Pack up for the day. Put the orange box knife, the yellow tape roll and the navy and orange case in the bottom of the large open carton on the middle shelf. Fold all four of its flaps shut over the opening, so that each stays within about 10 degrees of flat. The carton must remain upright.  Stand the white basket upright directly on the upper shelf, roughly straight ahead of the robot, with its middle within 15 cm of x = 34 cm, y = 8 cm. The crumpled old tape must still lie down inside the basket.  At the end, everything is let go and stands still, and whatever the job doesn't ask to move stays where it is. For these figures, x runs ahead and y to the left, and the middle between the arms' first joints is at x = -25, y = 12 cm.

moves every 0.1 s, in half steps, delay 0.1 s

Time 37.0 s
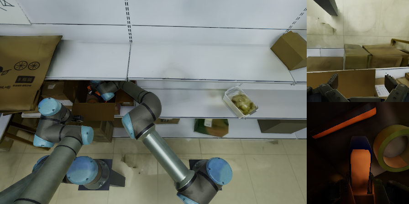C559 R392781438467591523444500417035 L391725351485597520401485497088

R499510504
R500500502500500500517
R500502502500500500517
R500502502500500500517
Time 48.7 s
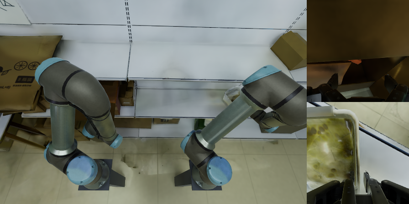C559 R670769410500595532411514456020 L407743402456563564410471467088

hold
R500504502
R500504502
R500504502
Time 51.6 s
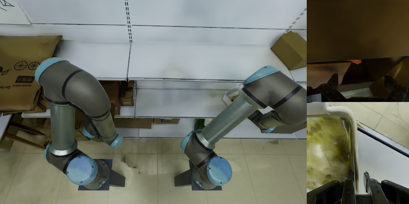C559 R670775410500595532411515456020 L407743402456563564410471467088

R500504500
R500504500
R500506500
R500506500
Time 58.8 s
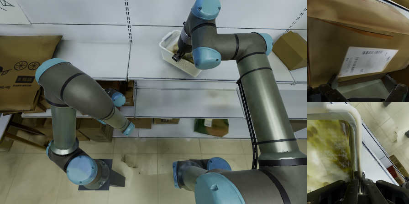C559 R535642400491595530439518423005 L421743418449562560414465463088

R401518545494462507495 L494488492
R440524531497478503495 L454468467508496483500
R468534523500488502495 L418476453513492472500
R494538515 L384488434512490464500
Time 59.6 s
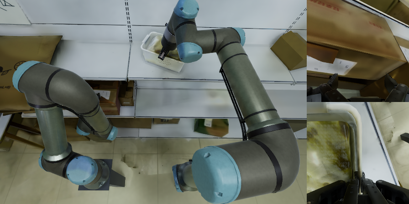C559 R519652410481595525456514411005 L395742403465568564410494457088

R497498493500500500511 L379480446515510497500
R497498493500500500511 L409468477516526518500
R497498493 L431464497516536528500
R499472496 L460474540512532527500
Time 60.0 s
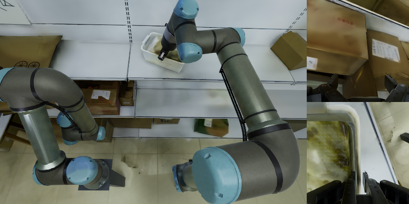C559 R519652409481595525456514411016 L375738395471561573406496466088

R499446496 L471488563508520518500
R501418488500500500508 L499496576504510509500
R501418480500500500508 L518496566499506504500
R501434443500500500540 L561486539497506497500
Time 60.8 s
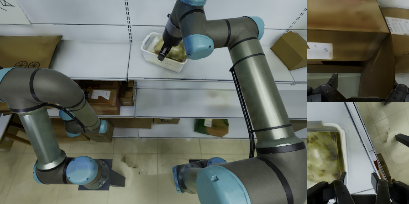C559 R519634395481595524456514411057 L387732408480559579402489483088

R500496482500500500524 L594544491490526479500
R500500498500500500511 L574570492489528475500
L557578493491528475500
L532572495494520480500
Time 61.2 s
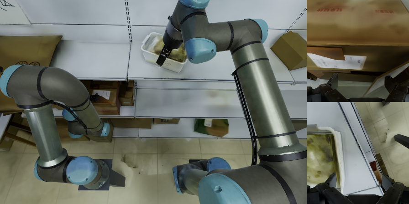C559 R519633391481595524456514411087 L403741407500565576400501499088

L518562494495516487500
L506502483497506493500
L500452471
L504420458493496503500
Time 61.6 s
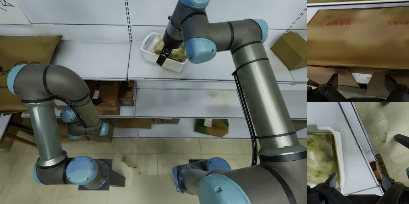C559 R519633391481595524456514411087 L407748405512567574401509508088

L506422456488492508500
L510434457481490512500
L508444463481488512500
L507458471481490512500
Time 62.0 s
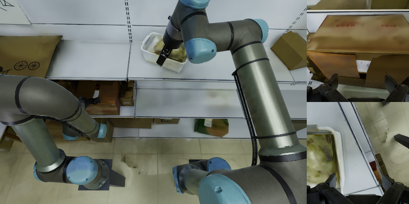C559 R519633391481595524456514411087 L408735397505573568400505502088

L506464475484490509500
L503478486490496506500
L501488494
hold
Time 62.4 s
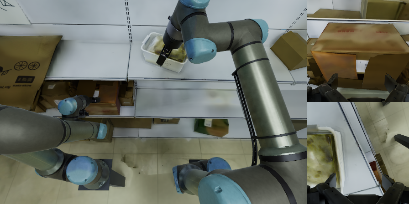C559 R519633391481595524456514411087 L409730393498579561400500498088

hold
hold
hold
hold
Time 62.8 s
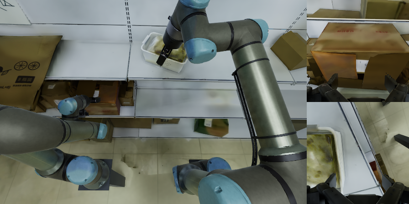C559 R519633391481595524456514411087 L409729393498579561400500498088

hold
hold
hold
hold
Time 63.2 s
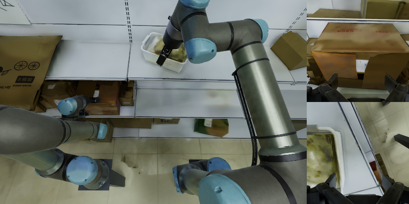C559 R519633391481595524456514411087 L409729393498579561400500498088

hold
hold
hold
hold
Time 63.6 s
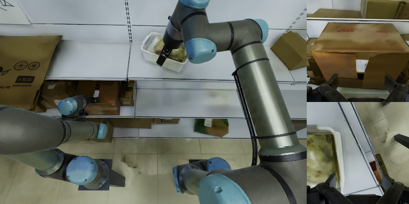C559 R519633391481595524456514411087 L409729393498579561400500498088

done
